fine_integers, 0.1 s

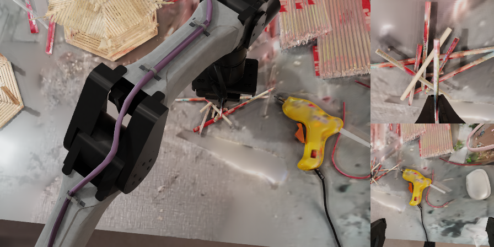R 273 -278 307, 45 1 -89, -2 -100 -3, 90. L 358 -44 48, -14 1 -99, -11 -99 1, 4. Camera 9 -8 867, 35 3 -94, 2 -100 -3
27272,-27773,30735,-30357,476,-7162,8960,35791,-4412,4841,-31293,1658,2207,363

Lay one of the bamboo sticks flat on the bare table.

27273,-27773,30738,-30357,475,-7163,8960,31792,1062,7956,-31204,1544,2175,0
